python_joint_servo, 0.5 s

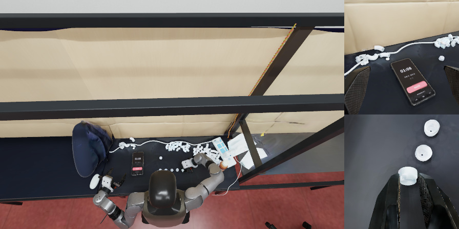R joints -66 -63 96 22 39 -28 57, 213 -125 30, -25 61 -75, 94 35 -3, 18. L joints 15 17 73 -37 -21 44 -83, 168 273 184, 89 -38 -23, -39 -92 4, 82. Camera -81 -13 1233, 53 -3 -85, -1 -100 2
right.servo_j([-1.153, -1.093, 1.684, 0.382, 0.687, -0.492, 0.993])
right.gripper.move(0.018)
left.servo_j([0.264, 0.305, 1.268, -0.654, -0.375, 0.768, -1.447])
left.gripper.move(0.082)

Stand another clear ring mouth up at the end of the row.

right.servo_j([-0.959, -0.899, 1.519, 0.802, 0.810, -0.743, 1.191])
right.gripper.move(0.003)
